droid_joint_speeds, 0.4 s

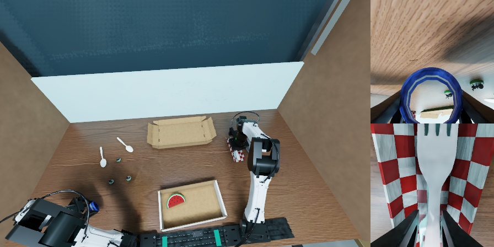R joints -10 131 101 -61 -1 -13, 426 -328 23, 0 2 -100, 4 -100 -2, 23. L joints 69 109 67 -71 27 -51, 158 451 63, 32 -47 -82, 81 58 -2, 52. Camera -45 9 872, 65 -4 -76, -8 -100 -2

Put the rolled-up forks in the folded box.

[0.08, -0.77, -1.23, 1.14, 0.17, -0.06, 0.10, 0.00, 0.00, 0.00, 0.00, 0.00, 0.00, 0.89]
